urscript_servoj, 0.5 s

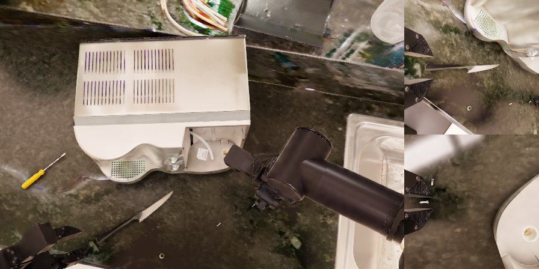R joints -71 -28 98 -91 -70 70 -2, 378 -118 13, 1 0 -100, 92 -40 0, 17. L joints 85 52 39 -142 26 23 -21, 182 293 113, 36 -41 -83, -74 -67 1, 34. Camera 172 7 1138, 29 5 -96, 18 -98 0
servoj([-1.2462, -0.4873, 1.7173, -1.5796, -1.2181, 1.2207, -0.0310]) # right
rq_move(213) # right
servoj([1.4835, 0.9014, 0.6848, -2.4710, 0.4471, 0.4061, -0.3729]) # left
rq_move(171) # left

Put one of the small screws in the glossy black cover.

servoj([-1.2518, -0.4849, 1.7253, -1.5781, -1.2221, 1.2172, -0.0293]) # right
rq_move(255) # right
rq_move(170) # left
